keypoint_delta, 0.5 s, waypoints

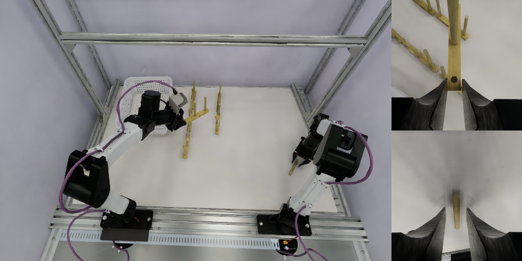R 453 911 438, 0 100 0, 79 0 -61, 26. L -62 732 548, 74 47 48, 55 -1 -84, 18. Camera 928, -1 83 56, 100 1 0

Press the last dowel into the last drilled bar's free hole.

R499504496493501498501500494 L500500500490501515509500485
